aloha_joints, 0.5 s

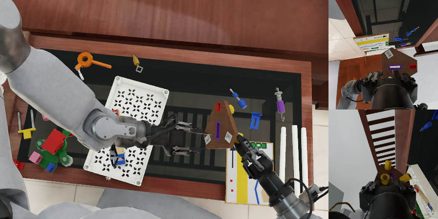R joints -13 29 -82 93 146 -10 -51, 386 -86 254, 50 86 -5, -21 6 -98, 25. L joints 153 51 -59 -115 127 25 28, 346 -21 244, 38 -81 -45, 92 35 16, 36. Camera 120 -5 1193, 26 12 -96, 43 -90 0
[2.676, 0.884, -1.022, -2.008, 2.224, 0.443, 0.481, 0.41, -0.235, 0.504, -1.437, 1.622, 2.541, -0.179, -0.890, 0.28]

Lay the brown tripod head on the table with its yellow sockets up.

[2.668, 0.844, -1.013, -2.028, 2.243, 0.438, 0.469, 0.40, -0.235, 0.504, -1.437, 1.621, 2.542, -0.180, -0.892, 0.00]
